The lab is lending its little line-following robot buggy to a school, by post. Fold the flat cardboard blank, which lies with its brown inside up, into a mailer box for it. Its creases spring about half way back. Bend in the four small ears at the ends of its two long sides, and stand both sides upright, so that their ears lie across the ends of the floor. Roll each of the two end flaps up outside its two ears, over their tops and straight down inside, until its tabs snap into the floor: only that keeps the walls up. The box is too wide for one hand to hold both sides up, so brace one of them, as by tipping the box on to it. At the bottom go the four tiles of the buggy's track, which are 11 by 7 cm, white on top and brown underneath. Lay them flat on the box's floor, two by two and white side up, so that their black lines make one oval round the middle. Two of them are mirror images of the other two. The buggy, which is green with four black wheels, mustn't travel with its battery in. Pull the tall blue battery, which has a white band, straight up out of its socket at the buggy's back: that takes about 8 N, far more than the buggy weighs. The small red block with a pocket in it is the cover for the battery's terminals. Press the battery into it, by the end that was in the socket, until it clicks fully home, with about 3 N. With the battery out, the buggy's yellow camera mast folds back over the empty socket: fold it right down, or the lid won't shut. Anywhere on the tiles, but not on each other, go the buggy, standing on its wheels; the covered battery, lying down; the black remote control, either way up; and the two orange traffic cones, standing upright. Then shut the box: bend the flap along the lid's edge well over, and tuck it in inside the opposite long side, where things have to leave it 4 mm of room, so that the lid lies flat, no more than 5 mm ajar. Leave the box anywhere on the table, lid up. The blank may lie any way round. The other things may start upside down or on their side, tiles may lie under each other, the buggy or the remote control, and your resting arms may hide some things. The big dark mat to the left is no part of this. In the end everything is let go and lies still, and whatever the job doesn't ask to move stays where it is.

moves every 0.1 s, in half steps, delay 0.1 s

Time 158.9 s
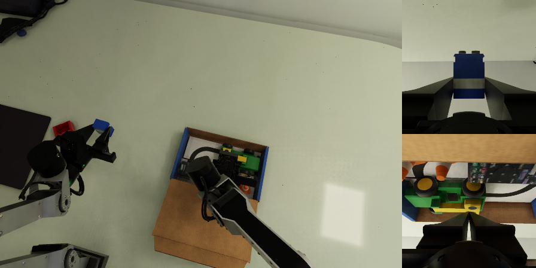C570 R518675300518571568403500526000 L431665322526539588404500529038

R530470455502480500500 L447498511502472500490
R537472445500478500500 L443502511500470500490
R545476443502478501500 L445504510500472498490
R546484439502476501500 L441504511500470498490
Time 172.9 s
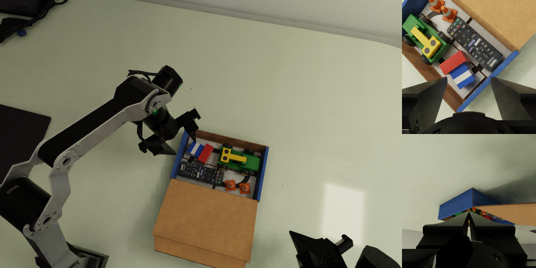C570 R553663250465571562412499452000 L489664304536592483413526458061

L480468470518532489500
L479472468518534489500
L479474466520534491500
L479480466520532491506
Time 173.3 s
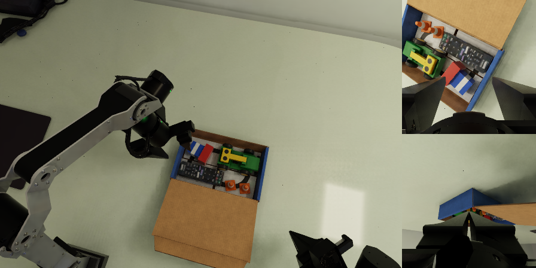C570 R553663250465571562412499452000 L486660299538591484408535484064

L479482466520532489506
L479486466520532489506
L479488466520532491500
L479490466520532491505
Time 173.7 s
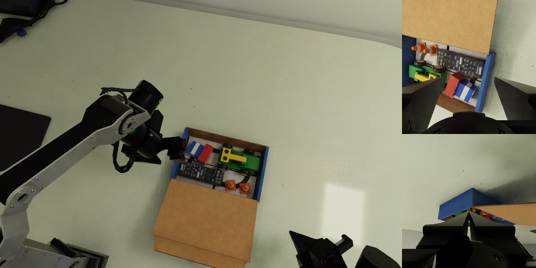C570 R553663250465571562412499452000 L482659292540591486410541511071

L479490466520532491500
L476490465520532491505
L476490465522532490500
L479492466522532490500
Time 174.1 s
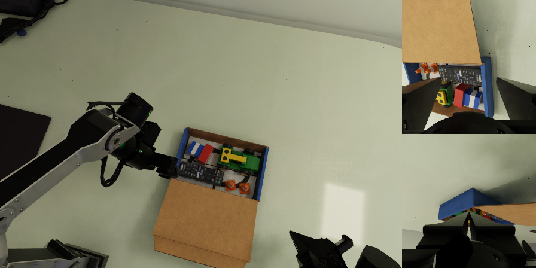C570 R553663250465571562412499452000 L477658286541590487418543538077

L479492466522532490500
L479492466520532491506
L479492466520532491506
L479492466522532490506
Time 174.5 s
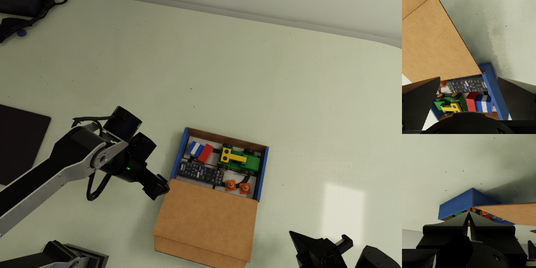C570 R553663250465571562412499452000 L473658280543590489432540562081

L479492466522532490500
L479492466522532490500
L477492467523532492500
L477492467523530492500
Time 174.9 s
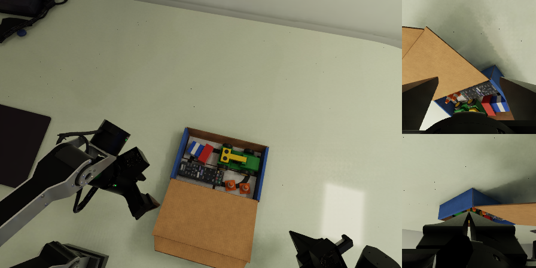C570 R553663250465571562412499452000 L469658273545589490452533581085

L476492465523530492500
L478494464521532493500
L478494464521532493500
L477496467523532492500
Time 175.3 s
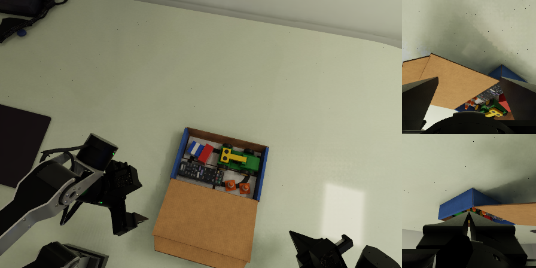C570 R553663250465571562412499452000 L465658267547588492474523594085

L476494465523530492500
L478496464523530494500
L479494466523532494500
L486496479515518496500
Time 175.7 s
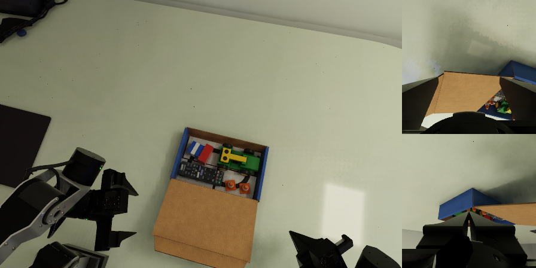C570 R553663250465571562412499452000 L461658261549587493498509600085

L487496481513514495500
L486496479515518494500
L486496479514518497500
L493496487510510498500
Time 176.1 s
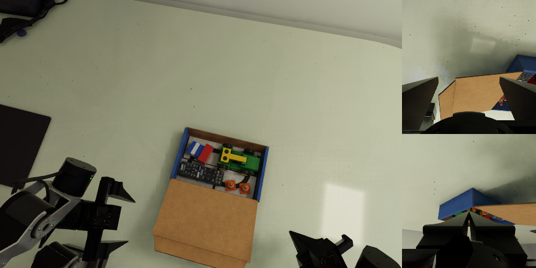C570 R553663250465571562412499452000 L458657257550586494512500599085

L493498489510508498500
L493498487510512498500
L490498486510512498500
L490496486512512497500
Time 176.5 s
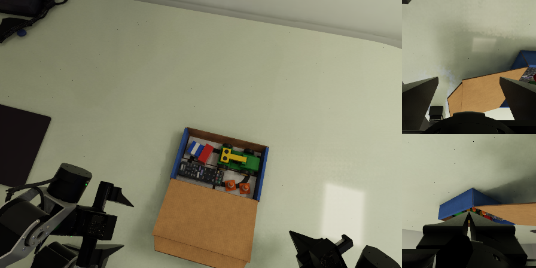C570 R553663250465571562412499452000 L457657255550586494520495598085

L490496486511512495500
L496498491507508496500
L497498497
hold
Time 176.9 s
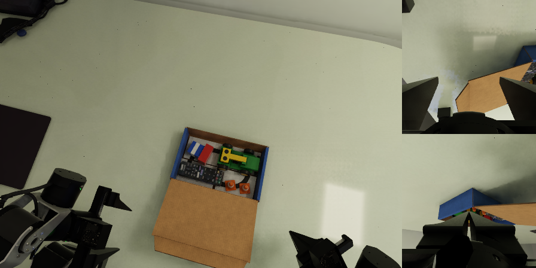C570 R553663250465571562412499452000 L455657253551586495526490596085

hold
hold
hold
hold
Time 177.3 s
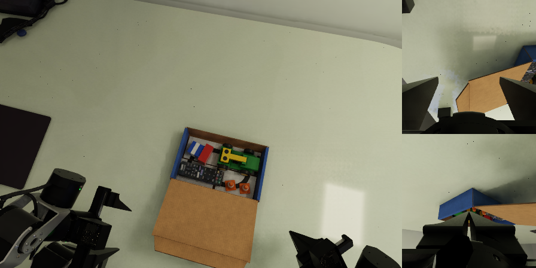C570 R553663250465571562412499452000 L455657253551586495526490596085

hold
hold
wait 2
L529502491501498504500
L558504483501498506500
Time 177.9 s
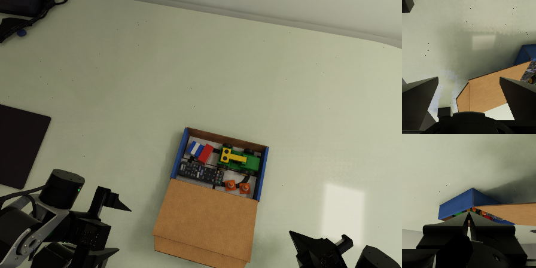C570 R553663250465571562412499452000 L456657253551586496524490597085

L576504476505508505500
L555504480503510503500
L552506478501508506500
L563508482502502508500
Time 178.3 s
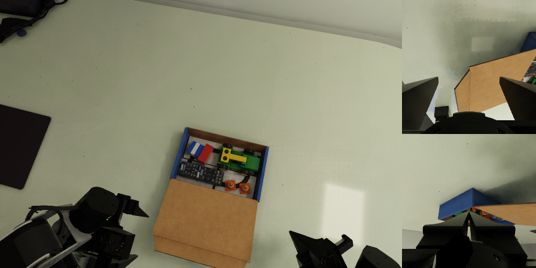C570 R553663250465571562412499452000 L467658249549587498524489596085

L578506476502506508500
L555508480500504508500
L555510480500504508500
L563510482501502510500
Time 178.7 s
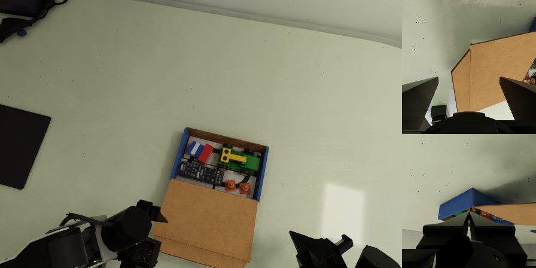C570 R553663250465571562412499452000 L478658246546589499525488596085

L577510478501502510500
L556510484500502508500
L548526479502502508500
L548538479502498508500
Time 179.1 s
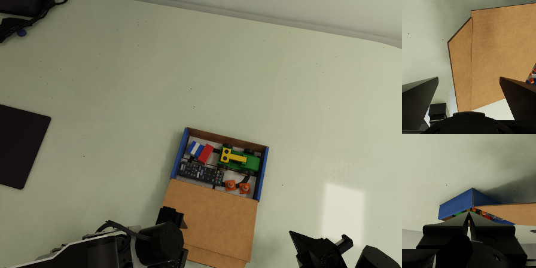C570 R553663250465571562412499452000 L489659243543590499526489596085

L545542476502502508500
L525546485501502506487
L511546493501500504487
L500544498499498504492
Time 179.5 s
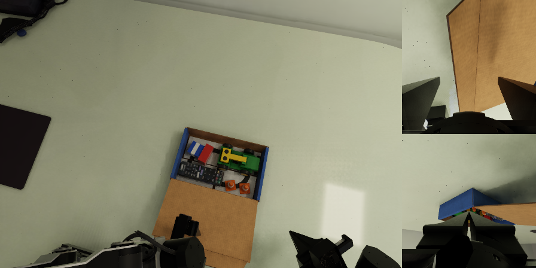C570 R553663250465571562412499452000 L496665240542591500526488596077

L497538497
L498526499493500506479
L500518500489500505479
L501510504485498506468
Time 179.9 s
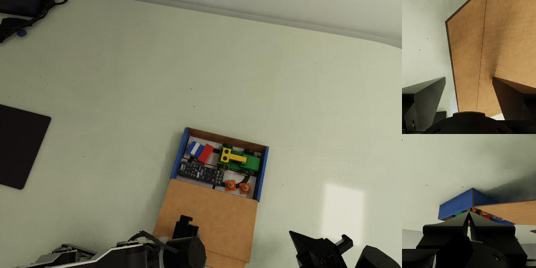C570 R553663250465571562412499452000 L496669239541591497527491596060

L501504506484498508478
L502502510476500510471
L503502514470498512481
L505506521466496513473
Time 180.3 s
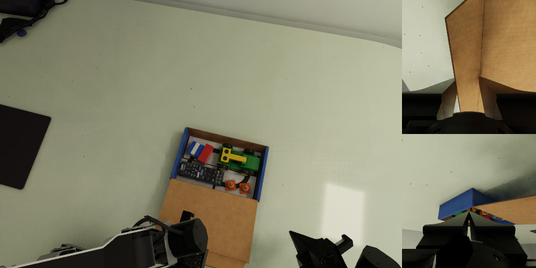C570 R553663250465571562412499452000 L496669238537591482528507596024

L505508521467496515481
L502512514474496513492
L498514507488498509500
L499512502497500505500
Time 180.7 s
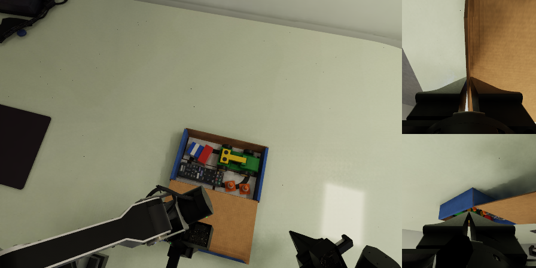C570 R553663250465571562412499452000 L497668241533588467526525593003

L499510502
L498510500
L498510500
L498508500
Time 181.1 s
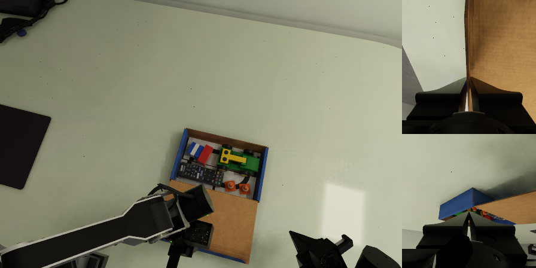C570 R553663250465571562412499452000 L497669241532588466526527593003

L498506500
L498504500
hold
hold
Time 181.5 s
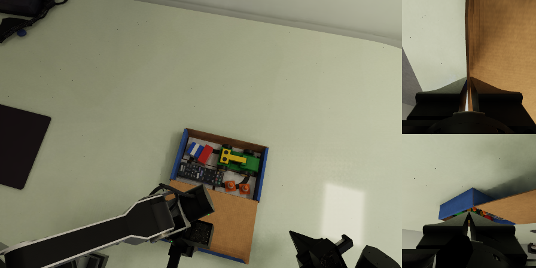C570 R553663250465571562412499452000 L497669241531588466526527593003

hold
L500508502512498499540
L501514504524498496540
L504510501529500491536
L508502498527502485517
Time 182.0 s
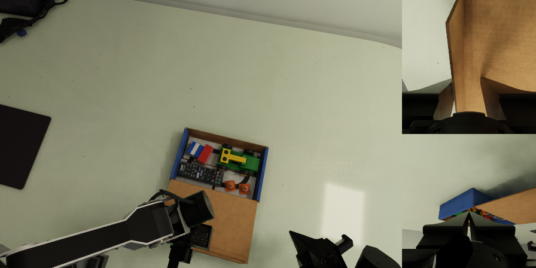C570 R553663250465571562412499452000 L496673243530592476524517596037

L509500496527502485505
L507502496528500487500
L507502496528500487500
L507502496528502487500
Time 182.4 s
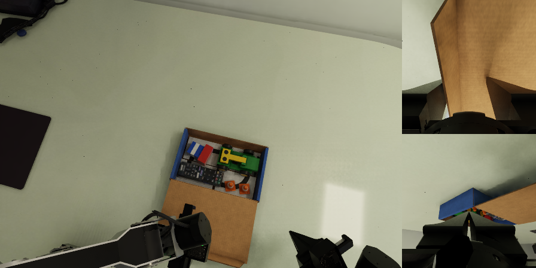C570 R553663250465571562412499452000 L497676244536593495525496597048

L511466510518502489508
L514430523510502491508
L523398542506500490513
L530386552503498487509
